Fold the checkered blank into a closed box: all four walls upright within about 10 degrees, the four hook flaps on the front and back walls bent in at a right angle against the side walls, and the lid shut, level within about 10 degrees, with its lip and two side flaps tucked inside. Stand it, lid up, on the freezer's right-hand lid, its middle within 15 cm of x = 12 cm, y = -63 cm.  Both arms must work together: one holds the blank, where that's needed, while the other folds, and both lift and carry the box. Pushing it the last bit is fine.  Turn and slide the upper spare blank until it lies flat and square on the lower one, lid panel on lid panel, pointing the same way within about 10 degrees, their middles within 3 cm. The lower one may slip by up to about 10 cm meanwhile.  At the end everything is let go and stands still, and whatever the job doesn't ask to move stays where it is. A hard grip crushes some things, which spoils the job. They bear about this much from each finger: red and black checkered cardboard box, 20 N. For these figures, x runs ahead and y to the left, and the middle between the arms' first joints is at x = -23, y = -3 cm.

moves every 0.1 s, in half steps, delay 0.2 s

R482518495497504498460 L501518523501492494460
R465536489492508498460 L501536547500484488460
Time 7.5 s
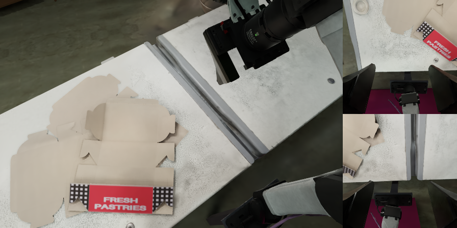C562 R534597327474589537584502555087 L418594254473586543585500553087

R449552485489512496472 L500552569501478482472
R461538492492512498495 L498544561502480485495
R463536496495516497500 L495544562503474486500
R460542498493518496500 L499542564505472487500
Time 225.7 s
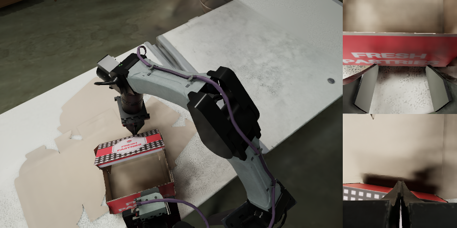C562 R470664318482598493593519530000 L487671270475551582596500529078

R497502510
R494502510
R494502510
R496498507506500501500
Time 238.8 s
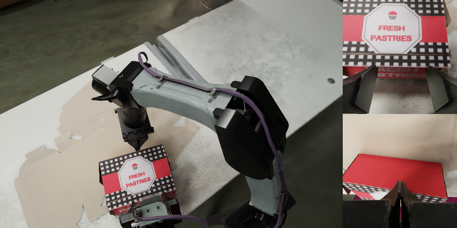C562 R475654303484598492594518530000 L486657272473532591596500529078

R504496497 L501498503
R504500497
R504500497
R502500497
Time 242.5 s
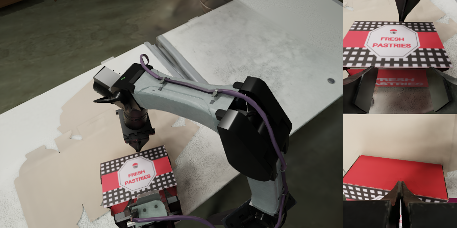C562 R475655302483598492594518530000 L486644273474529592596498528078

L497494496
L497500496
hold
hold
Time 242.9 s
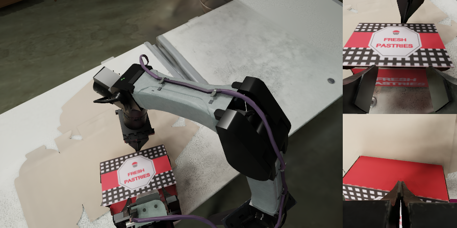C562 R475655303483598492594518530000 L485643273472528592596500530078

hold
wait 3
L500478509
L497456517
L494444527
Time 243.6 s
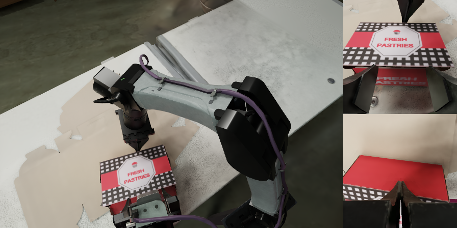C562 R475655303483598492594518530000 L485643273471528592596502529078

L491446532
L488464530495504502500
L491474529492506502500
L494486524492506502500
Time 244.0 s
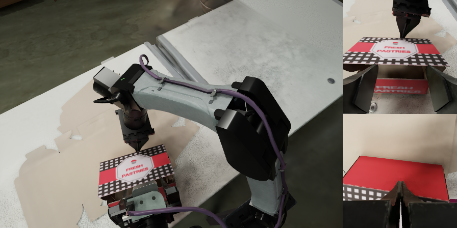C562 R475655303483598492594518530000 L485632277470526592595499531078

L495492520493506501500
L507520488485506498500
L517542457475506495500
L516542454478504495500
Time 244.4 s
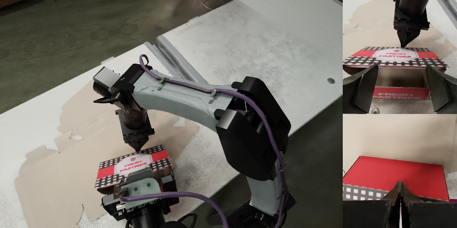C562 R475655303483598492594518530000 L483628280471527592595500531078

L512554463475500491500
L500562475476496489500
L501568482476496489500
L505562487478498490500
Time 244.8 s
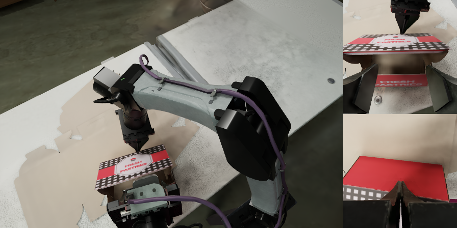C562 R475655303483598492594518530000 L485633275473536589596503528078

L506560494480500491500
L503556499481500489500
L499552502483500490500
L499548502484498491500
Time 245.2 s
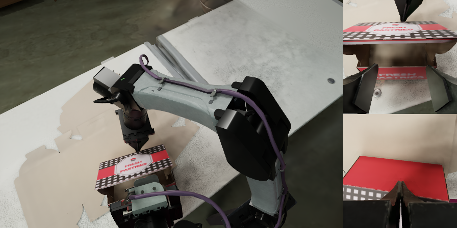C562 R475655303483598492594518530000 L486638273473543586596503528078

L501546503486500492500
L501544503487500490500
L500542504487498490500
L503538504489498491500
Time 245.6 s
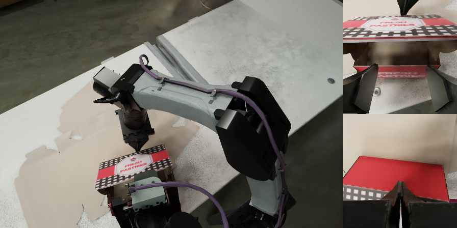C562 R475655303483598492594518530000 L485642274474548584596503528078

L503534502491500491500
L503524502494500490500
L503520504496498491500
L503518504498498492500
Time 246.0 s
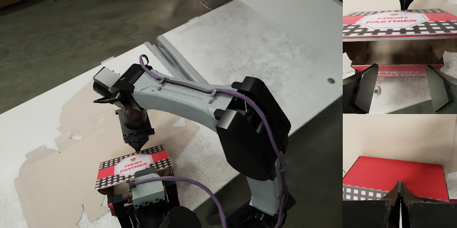C562 R475655303483598492594518530000 L485645274474552582596504528078

L502518501498498492500
L502516501499498493500
L500514500
L499514497
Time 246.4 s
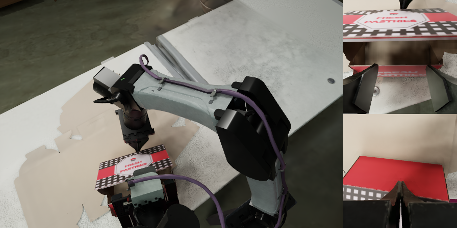C562 R475655303483598492594518530000 L485646274475553581596502528078

L499510497
L498504499
hold
hold
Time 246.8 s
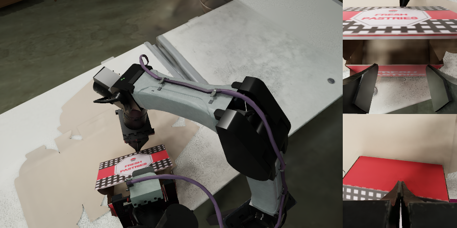C562 R475655303483598492594518530000 L486648274476554581596500528078

L496502511501498503500
L495504522503494504500
L495502520
L495498522502498501500
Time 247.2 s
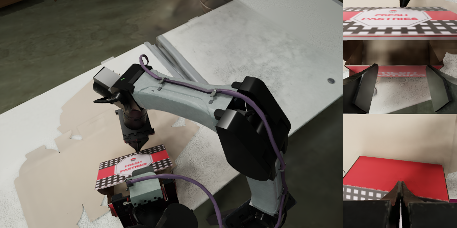C562 R475655303483598492594518530000 L485648275475554581596500529078

L495492525
L495496525501500498500
L502502517
L507504513
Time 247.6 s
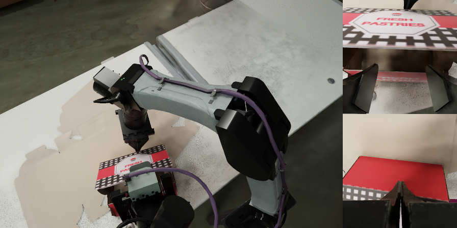C562 R475655303483598492594518530000 L484650277473554579595500533078

L508504511501506503500
L505508507501504503500
L503506504500504504500
L499504502500504504500
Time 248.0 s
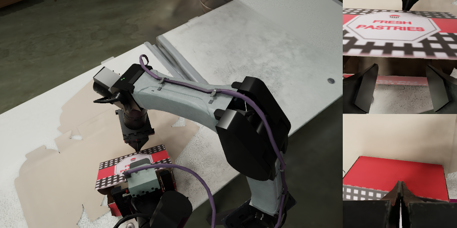C562 R475655303483598492594518530000 L484652279473555579595499533078

L499500502500504504500
L500500500500504504500
L500498500499504506500
L500498500499504506500
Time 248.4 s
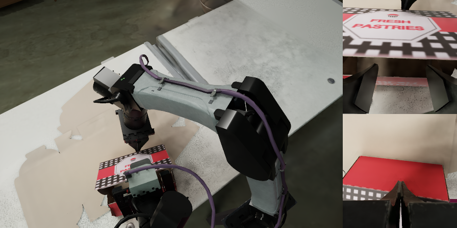C562 R475655303483598492594518530000 L484653279474554580595498532078

L500500496
L502500492
L506498485503500504500
L505494480
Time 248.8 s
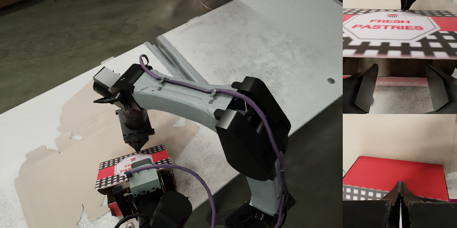C562 R475655303483598492594518530000 L484653279474554580595500531078

L507490474505498503500
L504488472506498501500
L499490474506496501500
L494494474503494502500
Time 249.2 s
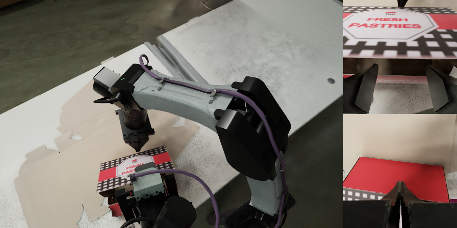C562 R475655303483598492594518530000 L486653277475553581596501529078

L494496474501492503500
L494496474501494503500
L494496474501494503500
L493496476501494503500
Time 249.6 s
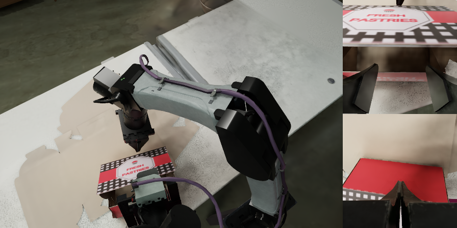C562 R475655303483598492594518530000 L487652275475551582596500529078

L491498479501494503500
L489498482499494502500
L488498484499494502500
L490498485499494502500
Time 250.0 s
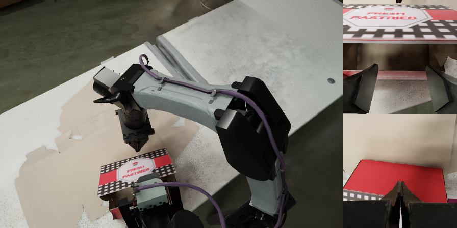C562 R475655303483598492594518530000 L488652274475551582596500529078

L490498485
L490500485
L491500488
L492500493
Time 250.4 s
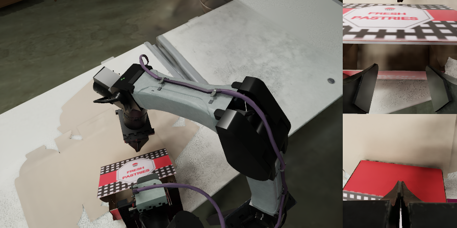C562 R475655303483598492594518530000 L487652273474551582595500530078

L496500495
hold
hold
hold
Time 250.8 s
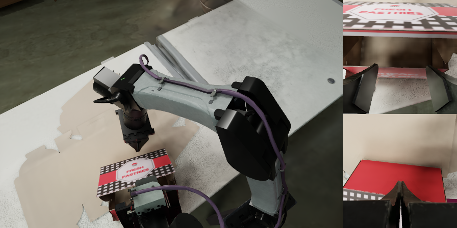C562 R475655303483598492594518530000 L486652272473551581595501532078

hold
L503498504
L503498504
L503498504
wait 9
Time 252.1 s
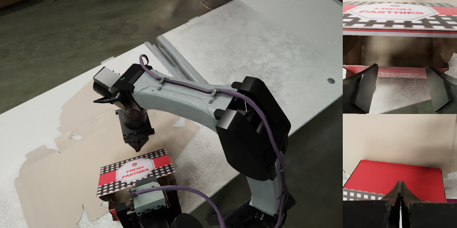C562 R475655303483598492594518530000 L486652272472551581595501532078

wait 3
L501490498502500501500
L500478496503500502500
L497474505513500505500
L494470515521500507500
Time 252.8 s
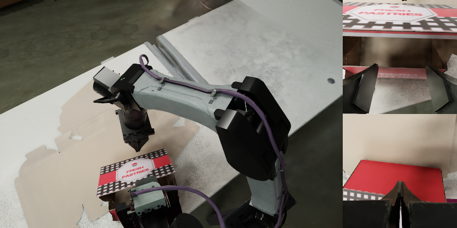C562 R475655303483598492594518530000 L487651272473551582595500532078

L489482524526500510500
L488494525526500510500
L494494524521500507500
L499496522516500504500
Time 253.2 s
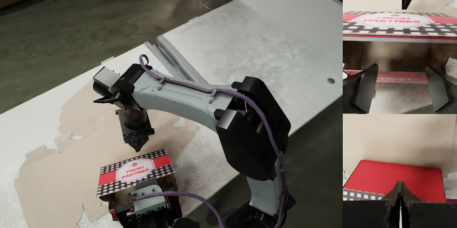C562 R475655303483598492594518530000 L486650273472543586595501531078

L500498516511500501500
L500508509506498501500
L497510505
L496512503
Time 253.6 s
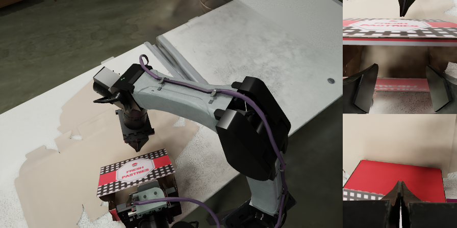C562 R475655303483598492594518530000 L486650276472536589595500530078

L496514500
L497512498
L496508500
L497504501
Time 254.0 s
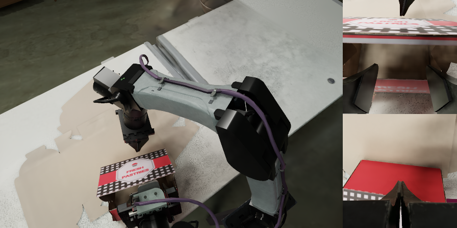C562 R475655303483598492594518530000 L486652276471536589595500531078

L497504501
L496504500
L496504500
L497504498
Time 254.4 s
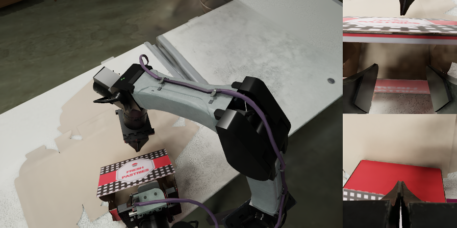C562 R475655303483598492594518530000 L486652276471535589595500531078

L498504499
hold
hold
hold
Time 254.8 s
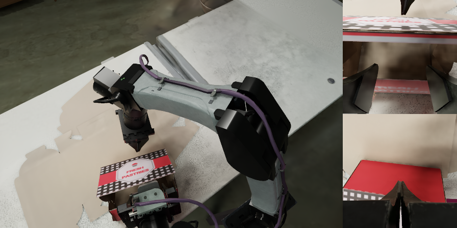C562 R475655303483598492594518530000 L485652276470535589595500532078

hold
L500504500
L501506498
L501506498
L499504497
L499504497
L499504497
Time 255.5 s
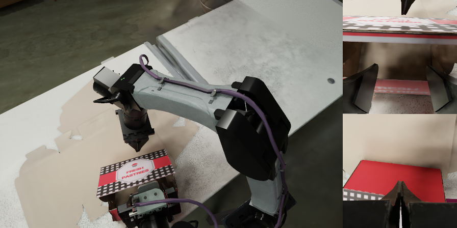C562 R475655303483598492594518530000 L485653276470535589595500532078

L499504497
L499504497
L499504497
L499504497
L501504498
hold
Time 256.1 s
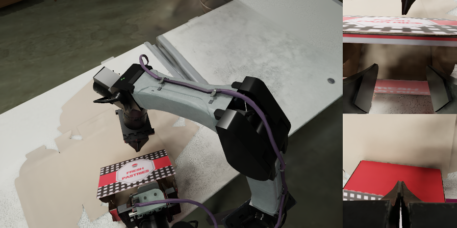C562 R475655303483598492594518530000 L485653276470535589595500532078

hold
hold
hold
hold
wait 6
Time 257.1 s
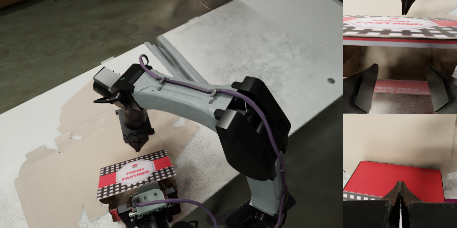C562 R475655303483598492594518530000 L485653276470535589595500532078

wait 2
L500502496
L501502494
L503500490502502501500
L503500486
L505498482505502503500
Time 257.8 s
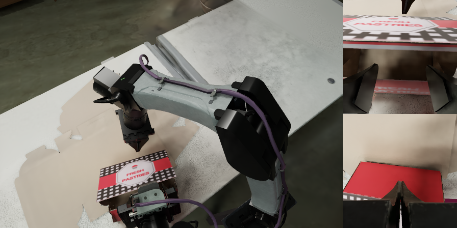C562 R475655303483598492594518530000 L485653276470535589595501532078

L505498480
L502500485
L501502489
L499502493
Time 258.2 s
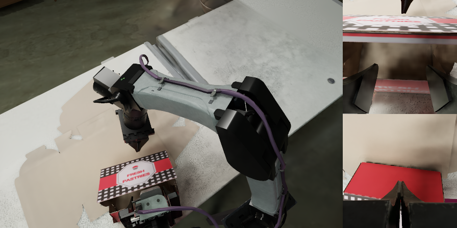C562 R475655303483598492594518530000 L486652274470532590595501532078

L499502493
L499502493
L498502495
L498502495
L497504496
L499504497
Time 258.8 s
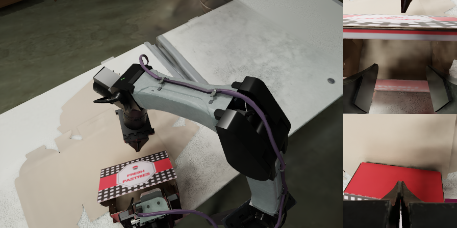C562 R475655303483598492594518530000 L486652274470531590595501531078

L498504499
hold
L500502496502500501500
L502502492
L502500488503500502500
L503502483505500503500
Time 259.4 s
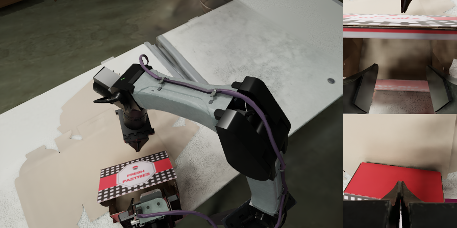C562 R475655303483598492594518530000 L486652273470531590595500531078

L504500481505500503500
L504502481505498503500
L503502486505498503500
L502500488505498503500
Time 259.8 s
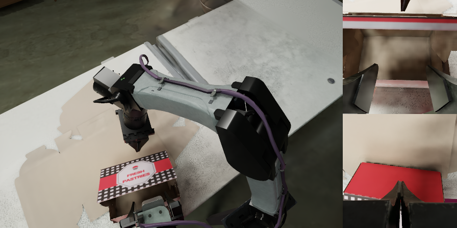C562 R475655303483598492594518530000 L487652271470528591595500531078

L501500489
L500500491503498502500
L500500496
hold
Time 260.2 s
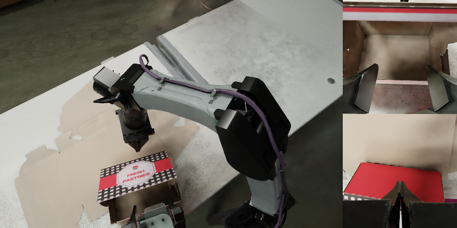C562 R475655303483598492594518530000 L488652269470526592595500531078

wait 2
R501510494490498497500
R504520489481496494500
R504524484479494493500
R508520477476494494500
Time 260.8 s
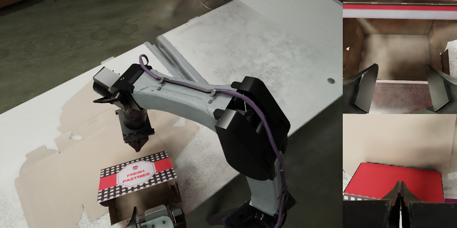C562 R475656303484598491594518530000 L488652268470525592595500531078

R511510476477496496500
R508504477479498497500
R506502481482500499500
R506504481483500497500
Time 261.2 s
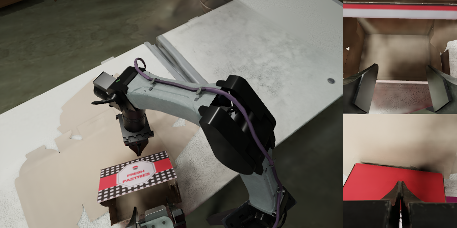C562 R475659300488598483594516531000 L488652268470525592595500531078

R507504479485500498500
R509504480487500499500
R509504480489500499500
R508504482489500499500
